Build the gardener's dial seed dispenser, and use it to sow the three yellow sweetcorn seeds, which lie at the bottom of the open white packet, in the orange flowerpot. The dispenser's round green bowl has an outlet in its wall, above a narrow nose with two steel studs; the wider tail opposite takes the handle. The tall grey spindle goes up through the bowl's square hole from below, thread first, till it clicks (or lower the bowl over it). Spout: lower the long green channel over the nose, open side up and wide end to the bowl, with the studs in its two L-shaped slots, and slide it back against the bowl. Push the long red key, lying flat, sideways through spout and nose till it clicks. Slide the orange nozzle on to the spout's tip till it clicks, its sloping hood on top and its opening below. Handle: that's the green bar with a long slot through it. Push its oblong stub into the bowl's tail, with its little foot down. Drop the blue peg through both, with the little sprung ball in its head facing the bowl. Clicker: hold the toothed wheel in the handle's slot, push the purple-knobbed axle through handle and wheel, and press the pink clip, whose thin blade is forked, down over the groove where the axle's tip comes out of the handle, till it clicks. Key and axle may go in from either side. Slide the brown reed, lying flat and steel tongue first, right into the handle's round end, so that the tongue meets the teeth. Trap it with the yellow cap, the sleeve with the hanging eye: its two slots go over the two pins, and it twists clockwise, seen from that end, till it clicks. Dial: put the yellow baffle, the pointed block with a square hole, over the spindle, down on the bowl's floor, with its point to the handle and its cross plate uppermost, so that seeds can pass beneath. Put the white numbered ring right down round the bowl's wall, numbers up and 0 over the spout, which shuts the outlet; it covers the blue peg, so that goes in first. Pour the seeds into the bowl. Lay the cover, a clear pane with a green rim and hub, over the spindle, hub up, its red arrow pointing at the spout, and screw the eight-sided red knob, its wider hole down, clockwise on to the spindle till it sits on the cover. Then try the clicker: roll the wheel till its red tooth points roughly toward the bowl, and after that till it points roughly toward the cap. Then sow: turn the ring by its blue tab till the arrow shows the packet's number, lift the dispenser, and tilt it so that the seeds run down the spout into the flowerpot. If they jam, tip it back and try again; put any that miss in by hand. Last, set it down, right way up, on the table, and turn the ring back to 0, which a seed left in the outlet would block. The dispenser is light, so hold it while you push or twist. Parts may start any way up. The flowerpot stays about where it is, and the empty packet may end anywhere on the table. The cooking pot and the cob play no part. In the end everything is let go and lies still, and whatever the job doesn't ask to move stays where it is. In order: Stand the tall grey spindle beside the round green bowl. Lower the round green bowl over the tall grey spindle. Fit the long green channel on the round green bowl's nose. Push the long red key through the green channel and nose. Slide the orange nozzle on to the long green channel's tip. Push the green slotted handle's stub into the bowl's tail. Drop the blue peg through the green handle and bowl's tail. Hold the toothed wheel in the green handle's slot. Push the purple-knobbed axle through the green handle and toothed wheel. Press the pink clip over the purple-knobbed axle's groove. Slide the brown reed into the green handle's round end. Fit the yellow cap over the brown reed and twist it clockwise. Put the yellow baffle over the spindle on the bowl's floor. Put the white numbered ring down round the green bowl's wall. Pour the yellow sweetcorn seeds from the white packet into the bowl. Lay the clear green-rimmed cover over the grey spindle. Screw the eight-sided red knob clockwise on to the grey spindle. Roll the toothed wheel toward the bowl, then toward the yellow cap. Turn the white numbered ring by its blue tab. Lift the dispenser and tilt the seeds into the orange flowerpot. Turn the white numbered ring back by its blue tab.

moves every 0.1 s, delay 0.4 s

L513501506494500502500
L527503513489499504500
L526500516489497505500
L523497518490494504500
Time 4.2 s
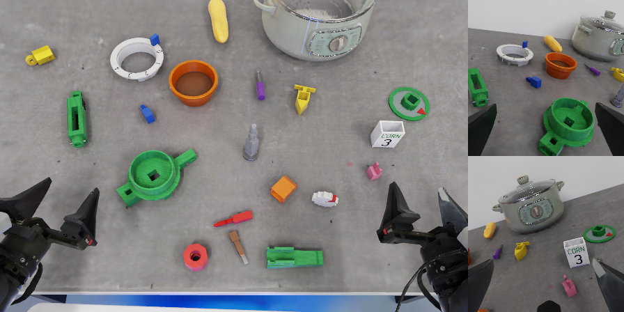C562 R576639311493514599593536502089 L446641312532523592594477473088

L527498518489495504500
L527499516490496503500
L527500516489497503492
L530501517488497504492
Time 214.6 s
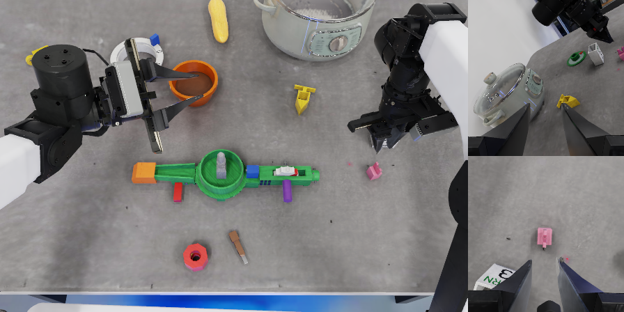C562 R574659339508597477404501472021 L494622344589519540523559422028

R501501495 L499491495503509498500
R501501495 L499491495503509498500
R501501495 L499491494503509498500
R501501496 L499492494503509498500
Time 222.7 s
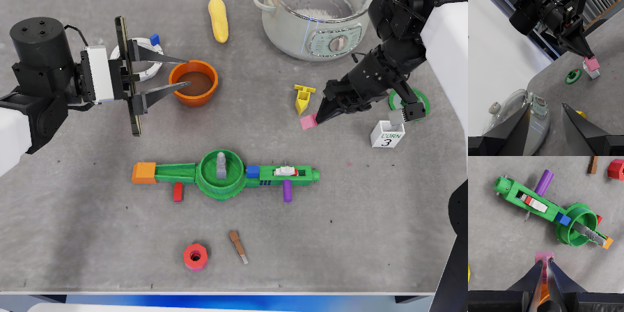C562 R539638342448585487428449454004 L491617345596512525510567426028

R471482504502496514497
R469481506503495515497
R472483505503496514497
R472483505503497514497
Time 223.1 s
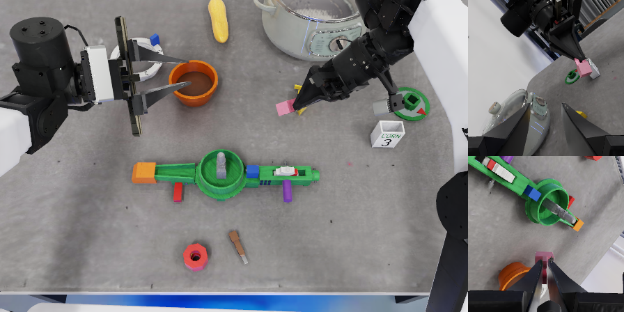C562 R530632343437577487438441448004 L491617345596512525510567426028

R473483506504498514497
R474483506504499514497
R484490504503500509497
R487490504503500508497
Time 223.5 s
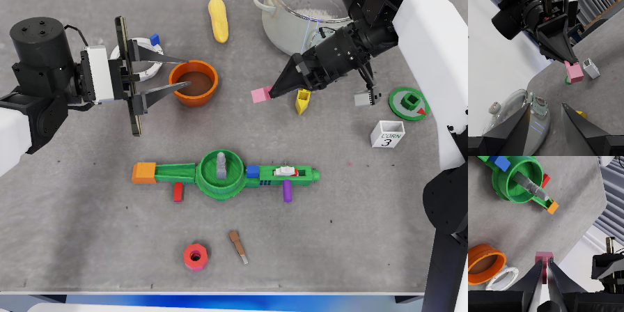C562 R519626345426566486452434443004 L491617345596512525510567426028

R487489504502500508497
R486489503502500508497
R488490502502500507497
R490491502501500506497
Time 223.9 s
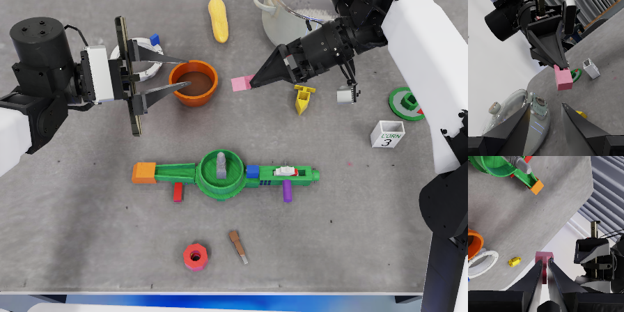C562 R511621346418556488462432438004 L491617345596512525510567426028

R491492502501500506497
R491493502501500505497
R491492502501500505497
R492492501501500505497
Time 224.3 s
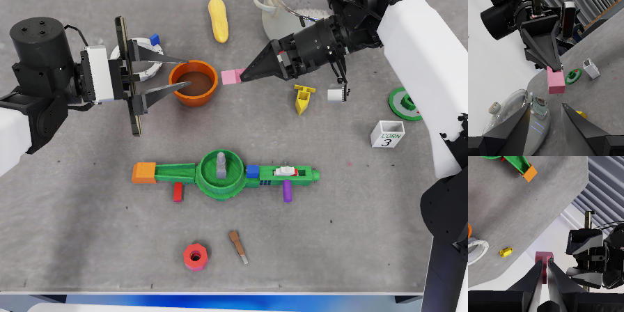C562 R507619347415551489467431435004 L491617345596512525510567426028

R495494501500500504498
R497496501500500503497
R498497500
R498497500
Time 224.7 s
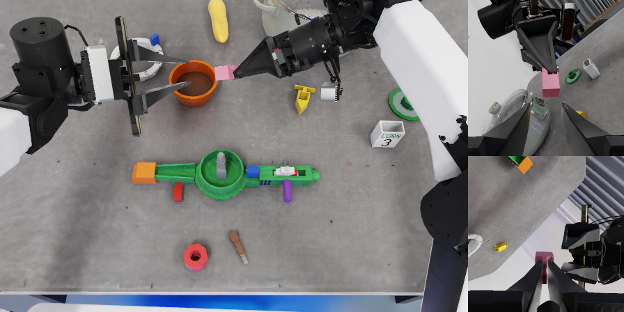C562 R505617348413548490469431434004 L491617345596512525510567426028

R498496500
R498496500
R498497500
R498497500
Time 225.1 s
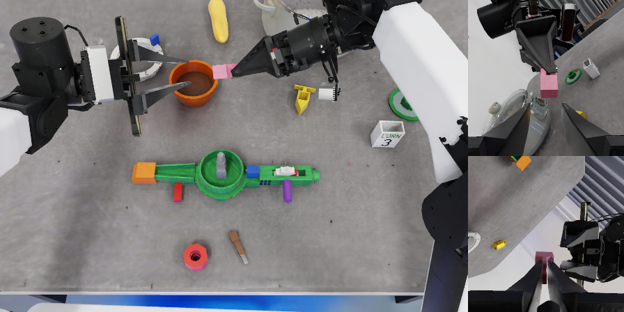C562 R504617348412547491470431434004 L491617345596512525510567426028

R498496500
R498497500
R498497500
R498496500
R498497500
R498497500 L509502502500500499500
R498497500 L517504503
R498496500 L518504504500500498500
R498497500 L514502506
R498497500 L511501506
R498498500 L510500505
R499498500 L506500504
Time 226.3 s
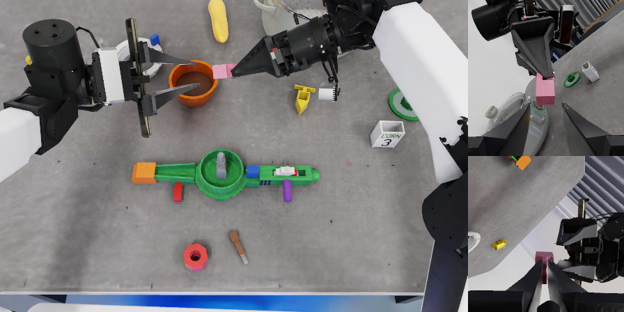C562 R504617348412547491470431434004 L495618345597511523510567426028

R499498501 L505501504
R499498500 L505501504
R499498500 L507501504
R499498500 L507501504
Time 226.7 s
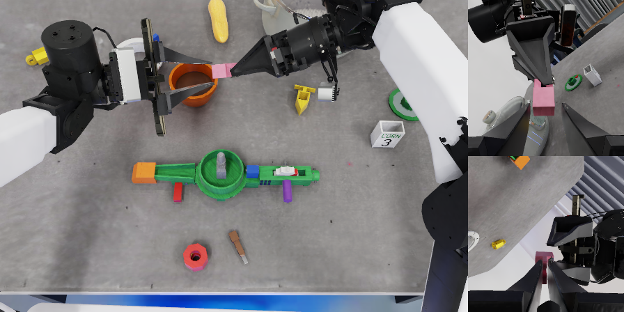C562 R504617348412546491470431434004 L499618346597510523511567426028

R499498500 L505501503
R499498500 L502501502500498500471
L500500502501498500471
R500498501 L500501501500499500481
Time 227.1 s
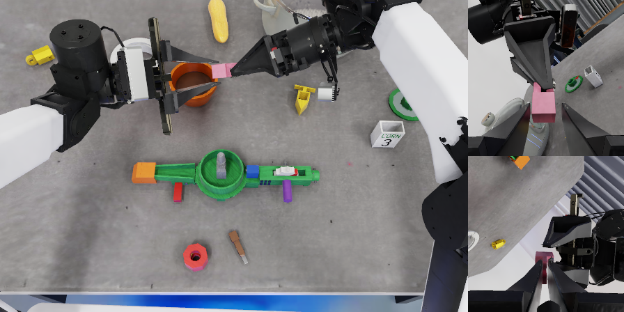C562 R504616348412546491470431434004 L502619347597510522510567426028

L500501501500500500481
L500501501500499500481
hold
hold
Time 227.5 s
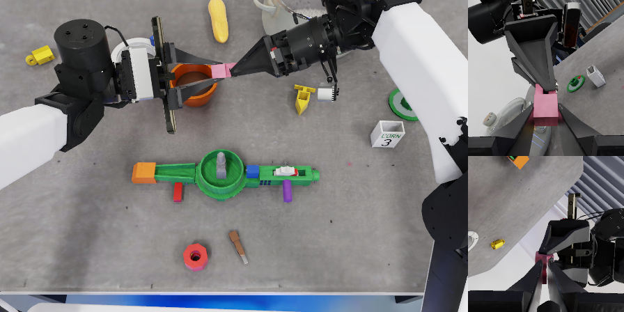C562 R504616348412546491471430434004 L503618347597510524511567427019

L499502500
L500502500
L500502500
L500503500
L500503500
L500502500
L500502500
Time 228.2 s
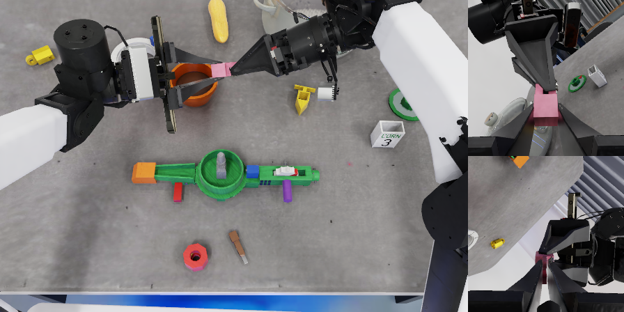C562 R504616348412546491471430434003 L503618347597509524512567427019

L500502500
L500502500
L500502500
L500502500
R500500500500500500514 L500502500
R499500500500500500512 L500502500
R500500500500500500509 L499502500
R500504501
R500504501
R500504501
R512499502
R523494503
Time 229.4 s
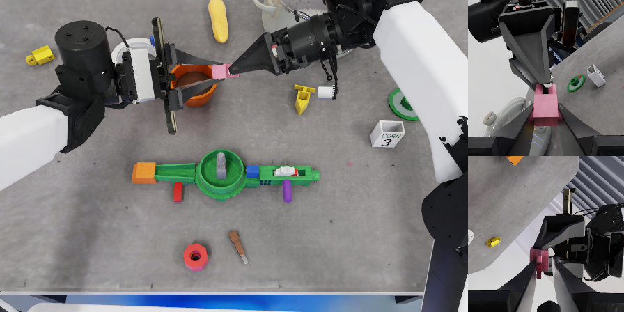C562 R504615348410543490473429435014 L503619347597510524512567427019

R531491503501501497500
R531493502500500496500
R533501497503500493500 L505505499505498506490
R536507493505501490500 L509510498510497512490
R535514489510501485500 L513513496513496516490
R533519486514501482500 L512513496513496518490
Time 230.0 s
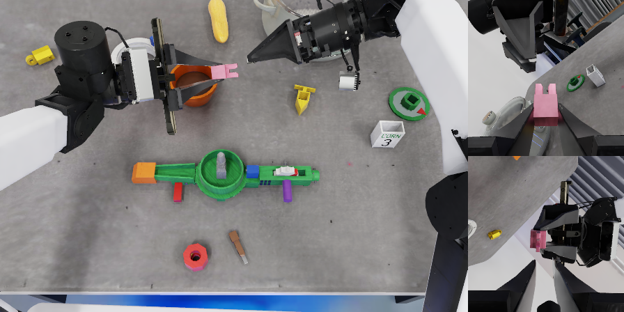C562 R512609350410542492474430433014 L503619347596510524512567426019

R531524486515500480500 L512512496513497518490
R531524489516500480500 L511512497513497518490
R532525489516500480500 L512513497513498519490
R532524489515500480500 L512512497513498519490
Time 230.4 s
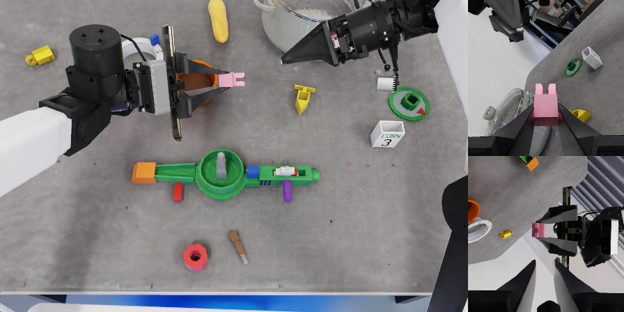C562 R524609347413550496467437429014 L506624346593521530504575434019

R533523489515500479500 L511511496513499519490
R533524489515499478500 L511511496512500519490
R534523489514499478500 L511511497511501519490
R534523490514499478500 L511512497511501519490
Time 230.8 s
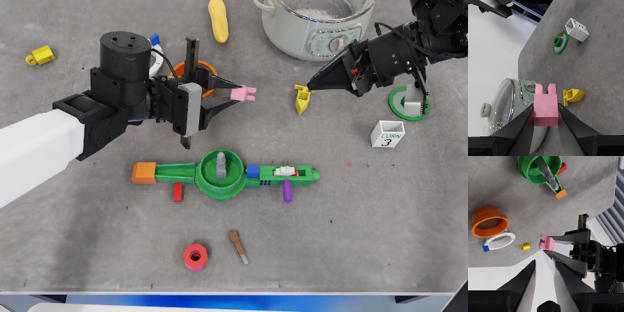C562 R534616341424565506457458420014 L510630345585537537487583447019

R534522490513498478500 L511512497510501520490
R535521490513498477500 L512511497510502520490
R536521489512498477500 L512511496509503520490
R536521489511498476500 L511512496508503520490
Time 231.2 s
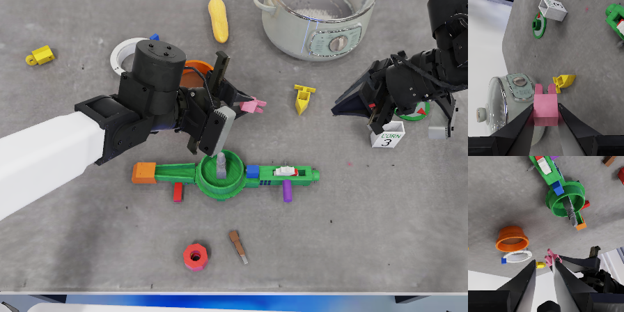C562 R543622335439577517451480415014 L514635343574551544466584459019

R536520489511497476500 L511511496507503520490
R536519489510497476500 L511511496507504520490
R537518489510497475500 L511511496506505521490
R538518489509497475500 L511512496505505521490
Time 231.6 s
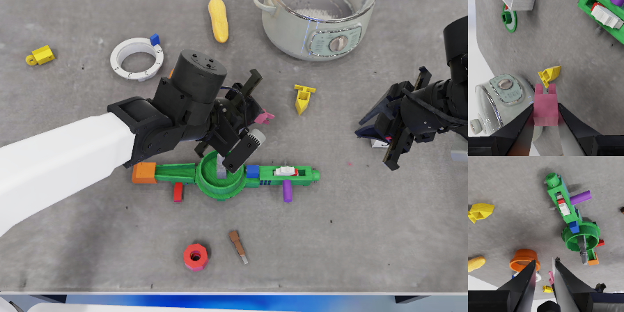C562 R553629329456586527451502413014 L518641342560564548443576469019

R538518489509498475500 L511512495504505521490
R538517489508498474500 L511513494504505521490
R528510494505498481500 L510513494503506521490
R518504499503499488500 L510513495502506521490
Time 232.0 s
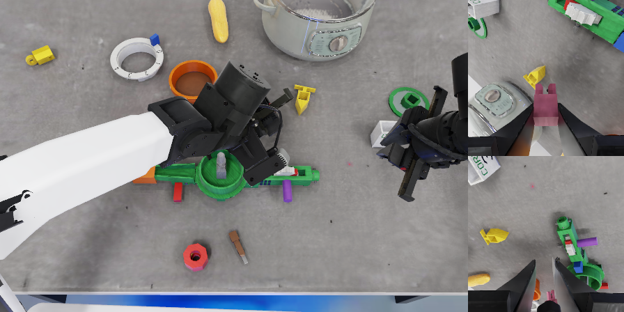C562 R562635325472590534457520412014 L521645341546573551426563477019

R511502501502500493500 L509513495501506521490
R510502500501501493500 L510514494500507521490
R510501500501501493500 L509516493499507521490
R509501500501501493500 L507516493499506520490
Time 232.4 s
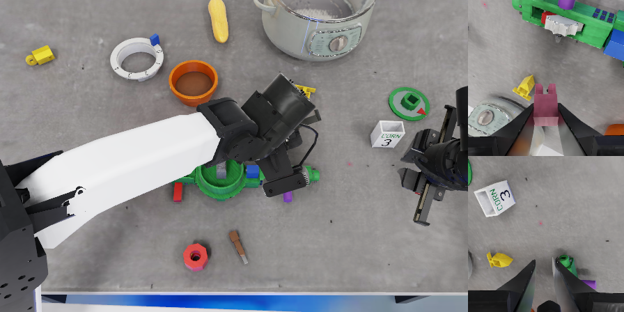C562 R571640320491591541466536413014 L525651339527581552409539486019

R509501500500501494500 L504513494499505515490
R509501500500501494500 L502511496500503509490
R509500499501501494500 L501509498500502505490
R509500499501501494500 L502508498500502503490
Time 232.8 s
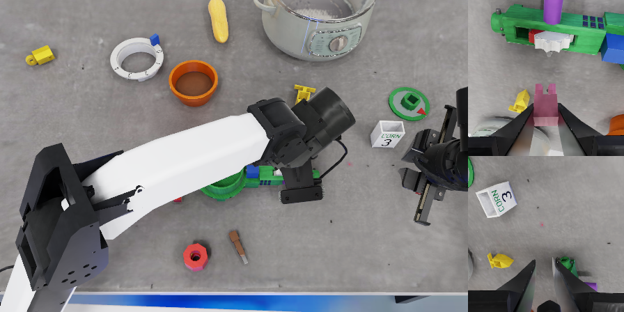C562 R572640320492591542467537413014 L529656338510585551401515494019

R509501499500501494500 L503508497500502503490
R509502499500501494500 L503508498
R509501499500501494500 L503509498499501503490
R509501499501501494500 L503507498
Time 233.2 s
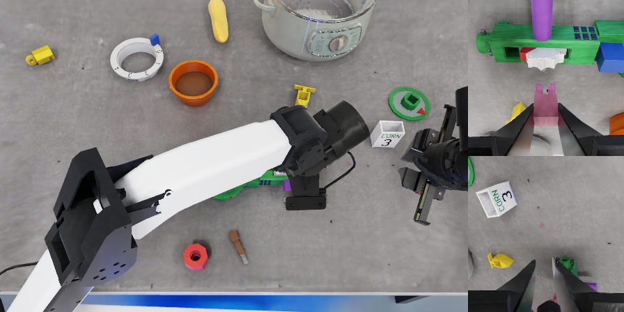C562 R572640320492590542467537413014 L529660337502586551400504497019

R509501499501501494500 L502505498
R509501499500501494500 L502502498
R509501500500501494500 L502501499
R509501499500501494500 L501501498
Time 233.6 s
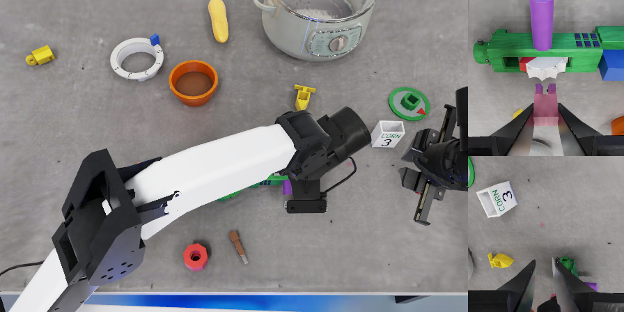C562 R572640320492591542467537413014 L530663336500586551400501498019

R509500499501501494500 L501501498
R509500499501501494500 L501500498
R509501499500501494500 L502500498
R509501499500501494500 L502500499
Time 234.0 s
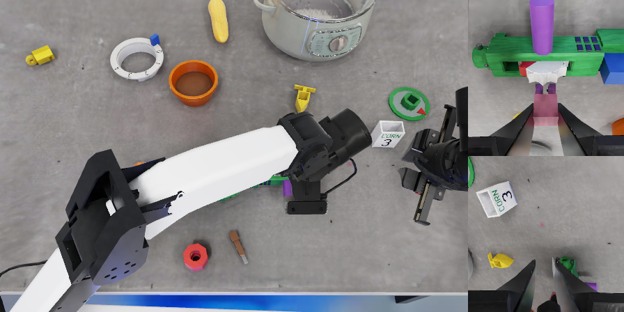C562 R572640320492591542467537413014 L530663336499586550400500498019

R509501499500501494500 L502500499
R509501499500501494500
R509501499501501494500 L501501498
R509500499501501494500 L501501498
R509501499500501494500
R509501499500501494500
R509500499500501494500
R509500499501501494500
R509501499501501494500 L500500500
R509501499500501494500
R509501500500501494500
R509501500501501494500
R509501499501501494500
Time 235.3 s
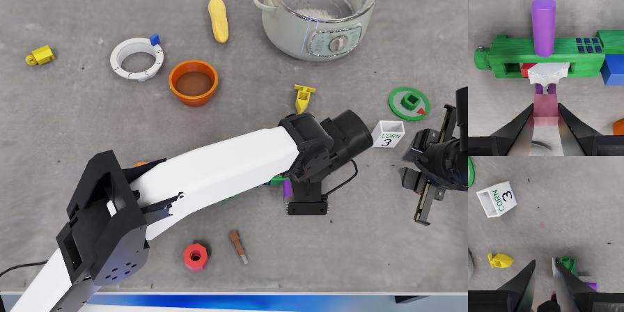C562 R572640320492590542467537413014 L530664336499586550400500498019

R509501499500501494500
R509501499500501494500
R509501499500501494500
R509501499501501494500
R509500499501501494500
R509501500500501494500
R509501500500501494500
R509500499501501494500
R509500499501501494500
R509501499500501494500
R509502499500501494500
R509501499500501494500
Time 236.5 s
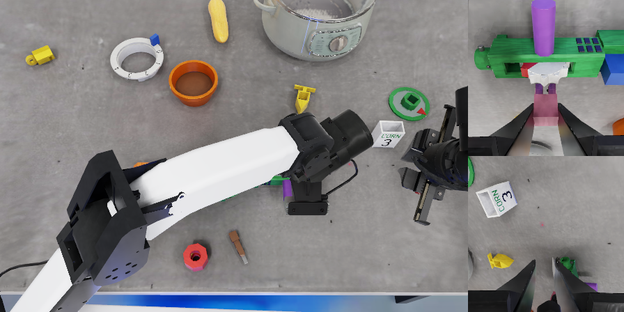C562 R572641321492591542467537413014 L530663336499586550400500498019

R509501499500501494500
R509501499500501494500
R509501499501501494500 L501501500
R509500499501501494500 L501502500
R509501499500501494500 L501504500501500500490
R509501499500501494500 L500505500
R509500499500501494500 L500505499
R509500499501501494500 L501501498
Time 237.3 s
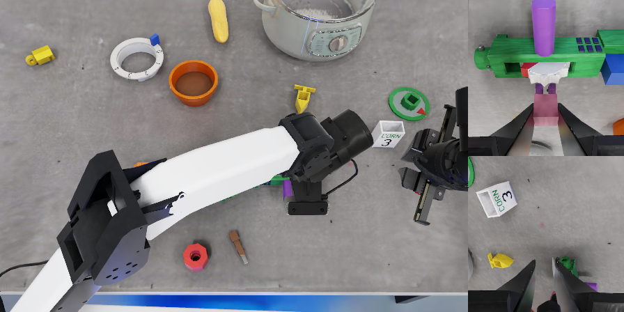C562 R572640320492590542467537413014 L530664336499586550400500498019

R509501499501501494500 L501499497
R509501499500501494500 L501499496
R509501500500501494500 L501501496
R509501499500501494500 L501502497
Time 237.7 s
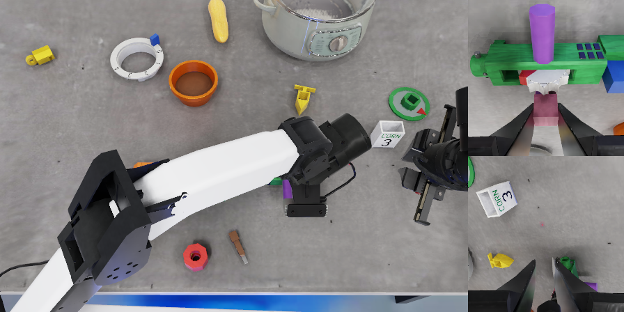C562 R572640320492590542467537413014 L530666336499586550400500498019

R509501499501501494500 L501502497
R509500499501501494500 L501502497
R509501499500501494500 L501505498
R509501500500501494500 L501507498
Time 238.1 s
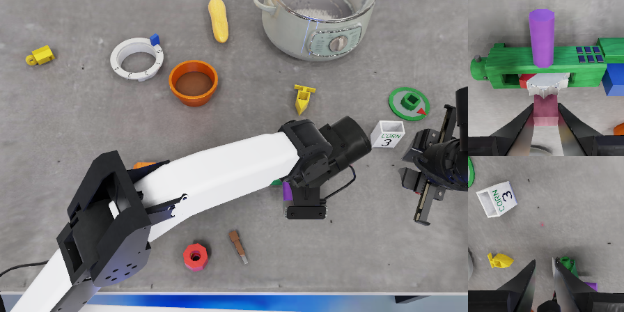C562 R572640320492591542467537413014 L530666335499586551400499499019

R509501499500501494500 L500509498
R509500499501501494500 L501510498
R509500499501501494500 L501508498
R509501499500501494500 L501505498
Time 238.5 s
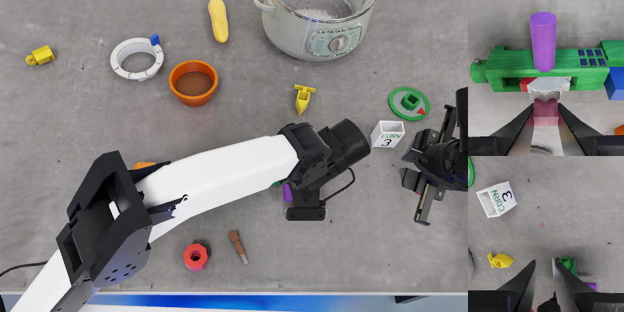C562 R572640320492591542467537413014 L530667335499586551400500499019

R509502499500501494500 L501505498
R509501499500501494500 L501505498
R509501499500501494500 L500502497
R509501499501501494500 L500499498
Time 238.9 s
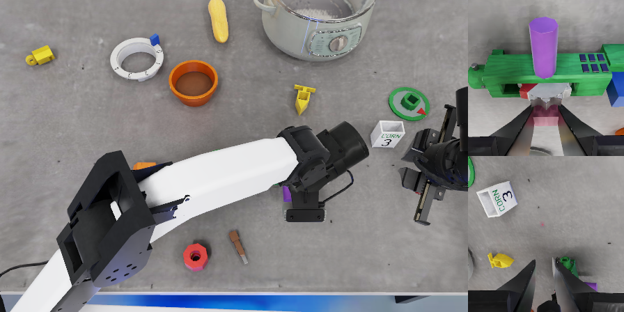C562 R572640320492590542467537413014 L530669335499586552400500499019

R509500499501500494500 L500500498
R509501499500501494500 L500500498
R509501499500501494500 L500500498
R509501499500501494500
